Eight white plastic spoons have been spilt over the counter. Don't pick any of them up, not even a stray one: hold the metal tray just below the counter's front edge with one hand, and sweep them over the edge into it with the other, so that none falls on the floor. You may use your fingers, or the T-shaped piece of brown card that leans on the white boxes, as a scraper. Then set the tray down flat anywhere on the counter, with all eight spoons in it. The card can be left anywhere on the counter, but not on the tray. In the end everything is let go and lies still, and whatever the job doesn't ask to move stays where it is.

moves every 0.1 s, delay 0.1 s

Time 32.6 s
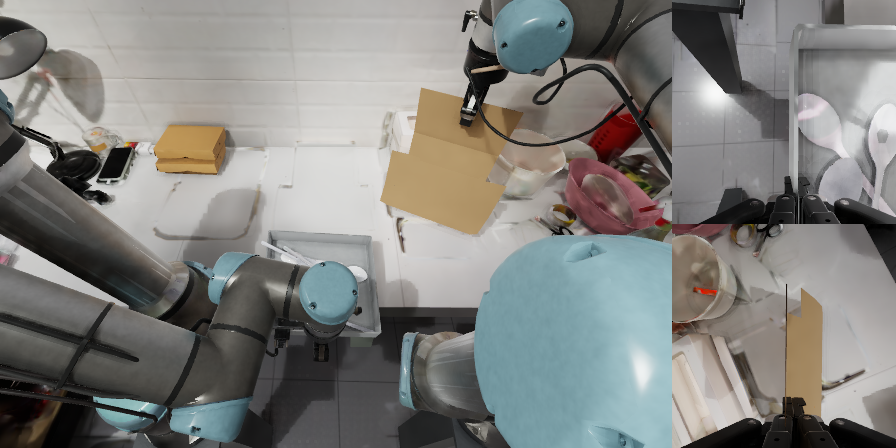C553 R567605397508598519462521410003 L490675312491598516502484599004

R528516614503462499497 L481482579495499518497
R517517605502478499497 L482483575495499518497
R509520583501489499497 L485486561496500514497
R504522565501495499497 L488489548497500511497
R501522544 L492493531498500508497
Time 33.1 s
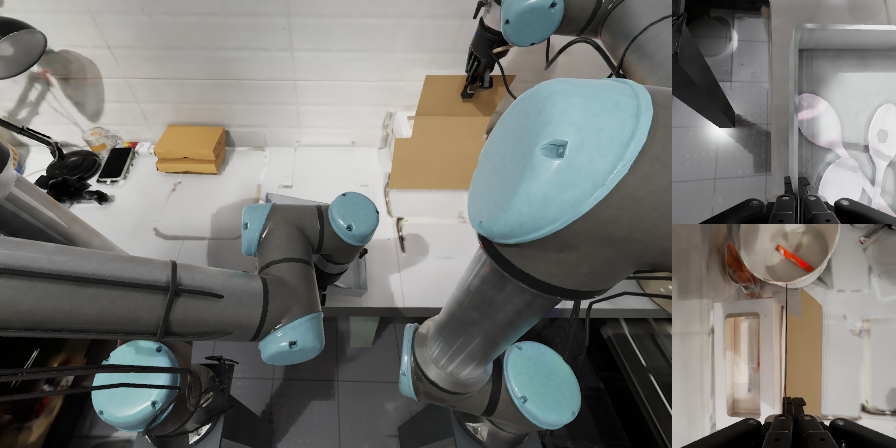C553 R575610431500597523499523403003 L484669336473596511503490599004

R500521528 L495495519499500506497
R500515516 L497497510500500505497
R500509509 L499498505500500504497
R500505505 L500498502500500504497
R500503503 L500499501500500504497
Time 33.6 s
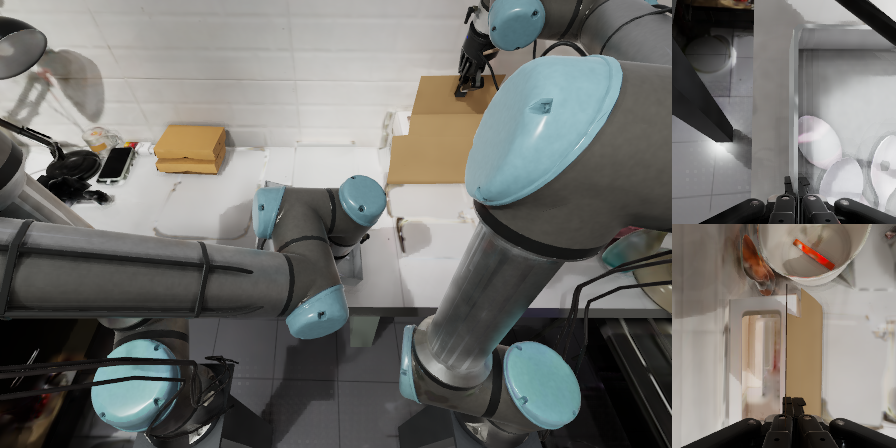C553 R575614437500597524500524403003 L483668341467594510504491600004

R500502502 L501500501500500501497
L501502501500500499497
L503507500500500493497
L504511500500500489497
L505519500500500482497
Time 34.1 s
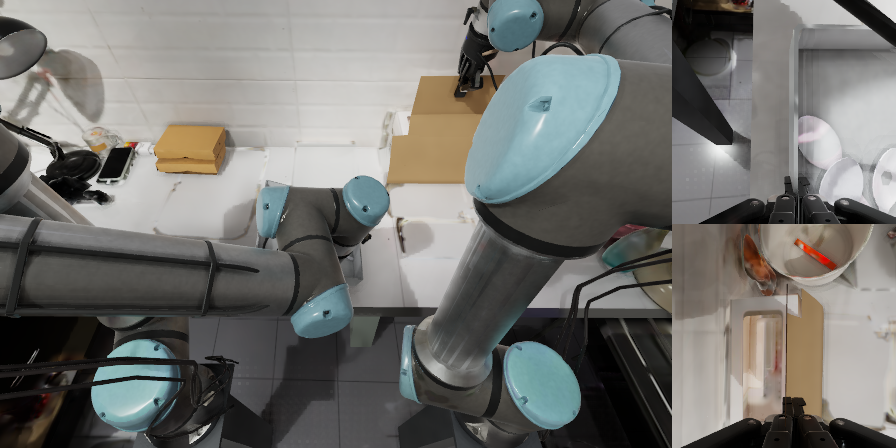C553 R576615438501597524500524403003 L483669341468594510504491600004

L506524500500500476497
L507528500500500474497
L507530500500500473497
L505532500500500479497
L504534500500500484497
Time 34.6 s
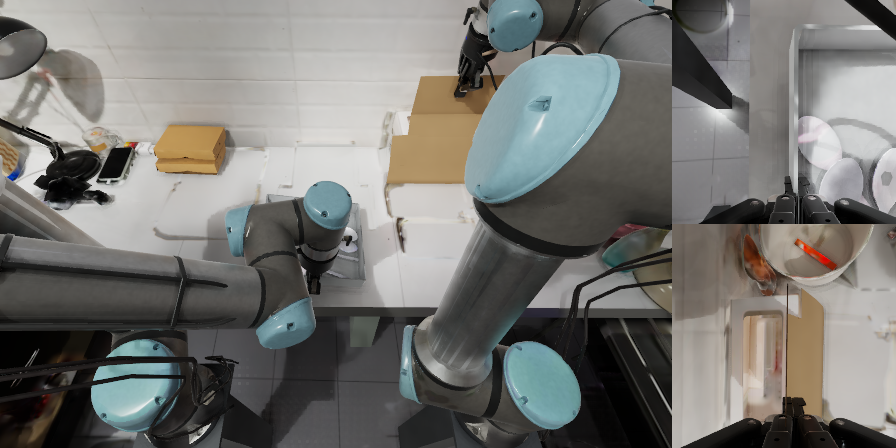C553 R576615438501597524500524403003 L485676341489599509502491600004

L502529500500500490497
L501525500500500495497
L500516500
L500510500
L500505500
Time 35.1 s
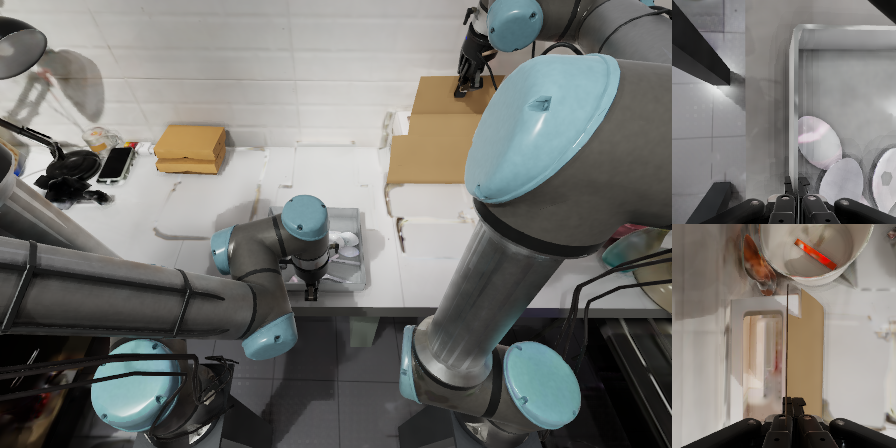C553 R576615438501597524500524403003 L486684341500600509501491600004

L500503500
hold
hold
hold
hold
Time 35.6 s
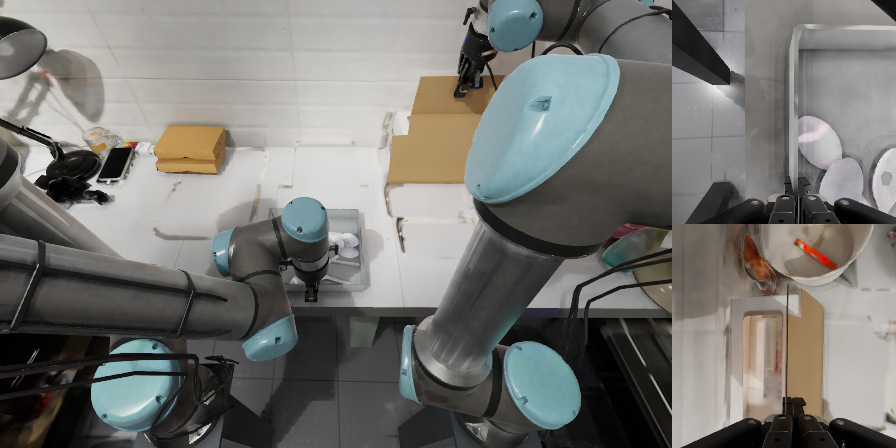C553 R576615438501597524500524403003 L486685341500600509501491600004

hold
R500500499500500501540 L500499500500500500525
R500500499500500501540 L500499500500500500525
R500499499500500501540 L500499500500500500525
R501499500500500500540 L500499500500500500525
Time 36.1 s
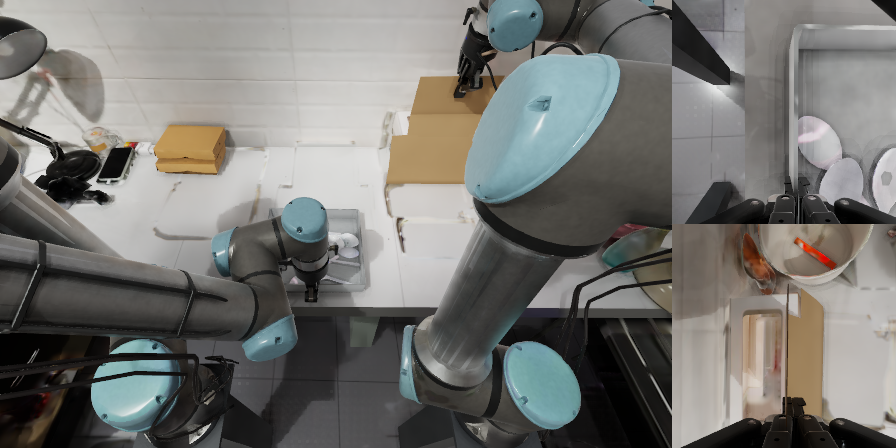C553 R575615438500597524500524403014 L486686341500600509501491600018

R501492498500500500537 L500492500500500500511
R501484496500500500522 L500485499
R501470493500500500508 L501471498
R501458491501500500507 L501459496
R500449487 L498448495
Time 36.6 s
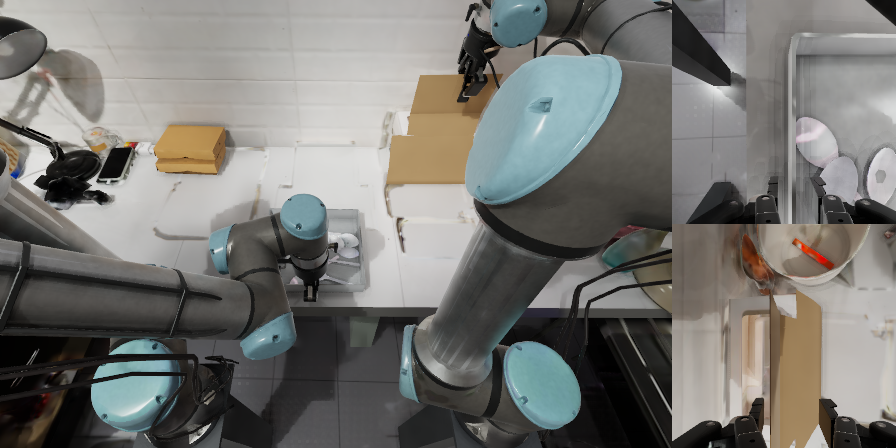C553 R576612437500597524500524403049 L485682341500600509501491600029

R500443483 L495440495
R500448465 L478434497
R500455448 L463431499
R500467440 L448430501
R500477436 L439430503
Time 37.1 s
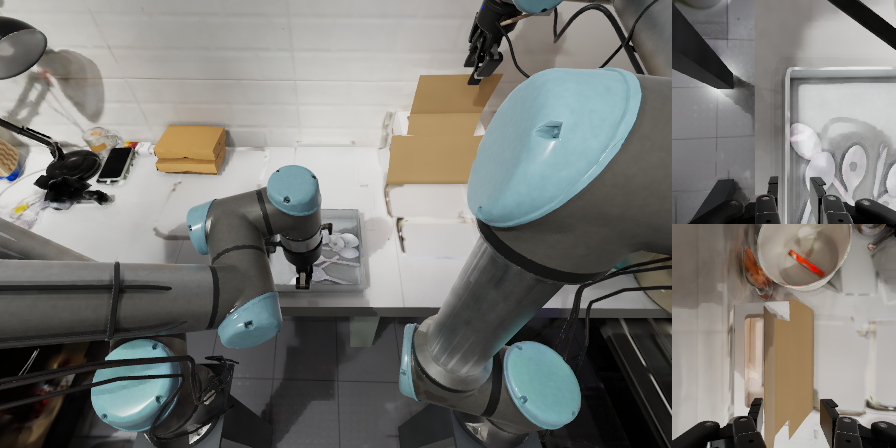C553 R576597429500597524500524403050 L481665340500600509501491600029

R500485447 L440437503
R500491458 L444444503
R500494473 L457458502
R500497484 L468469502
R500498491 L480480501
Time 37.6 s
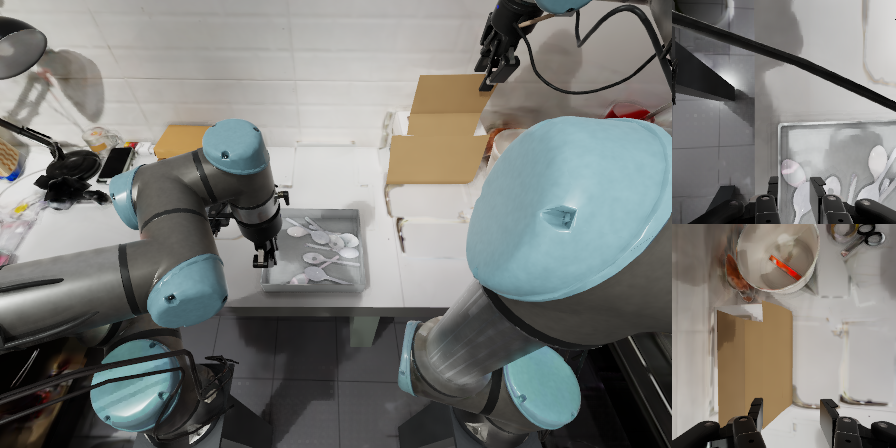C553 R576593414500597524500524403050 L465647341500600509501491600029

R500499496 L488488501
R500499498 L494493500
L497497500
L499498500
hold
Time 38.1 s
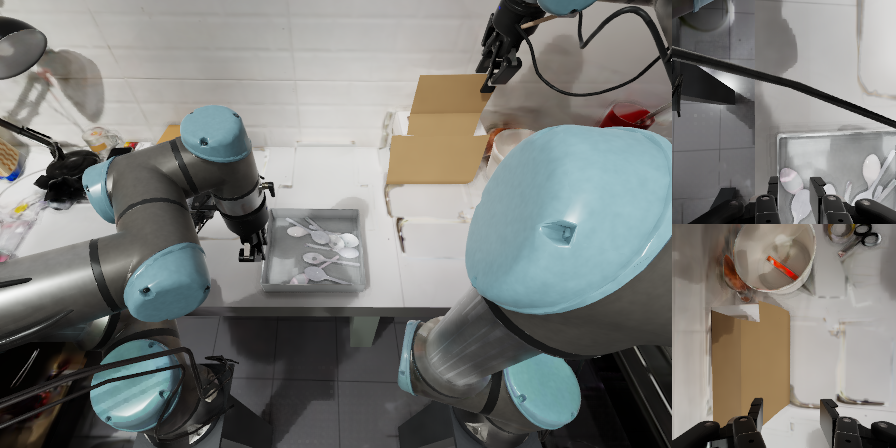C553 R576592413500597524500524403050 L460643341500600509501491600029

hold
hold
hold
hold
hold
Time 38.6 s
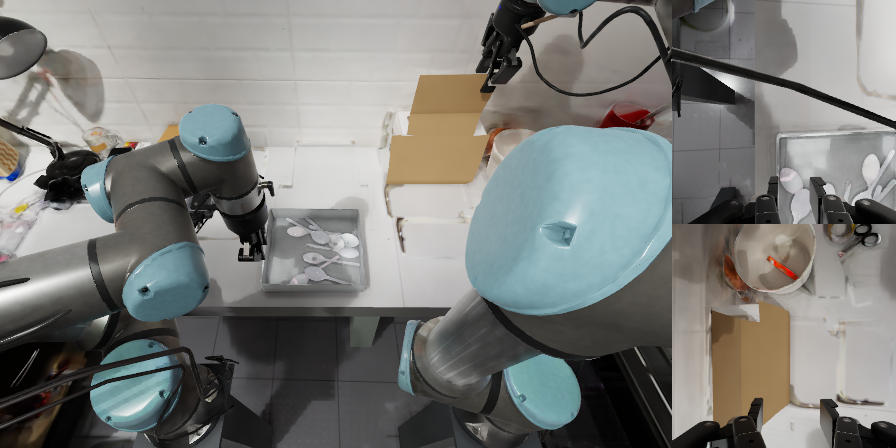C553 R576592413500597524500524403050 L460643341500600509501491600029

hold
hold
hold
hold
hold
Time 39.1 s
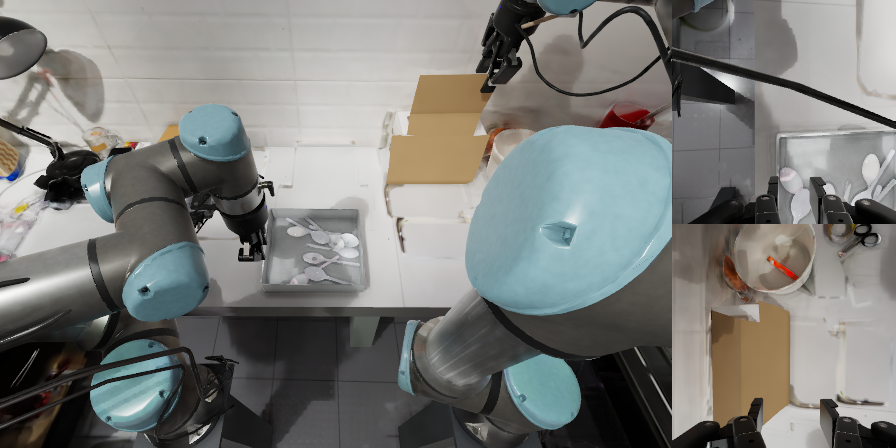C553 R576592413500597524500524403050 L460643341500600509501491600029

hold
hold
hold
hold
hold
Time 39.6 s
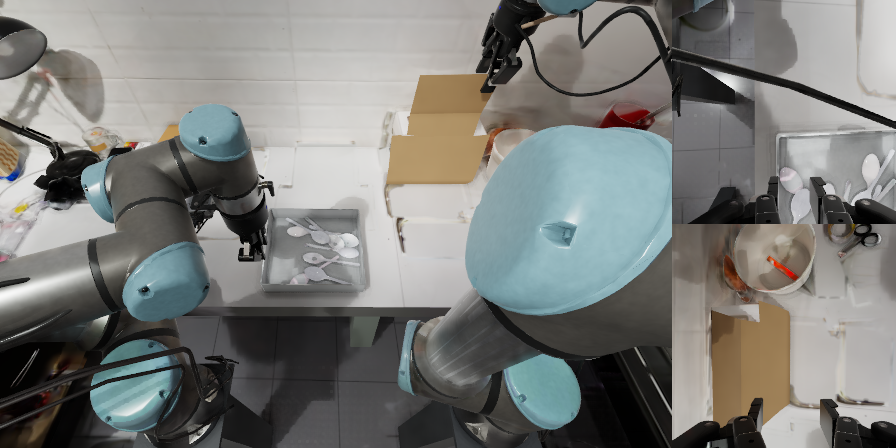C553 R576592413500597524500524403050 L461643341500600509501491600029

done
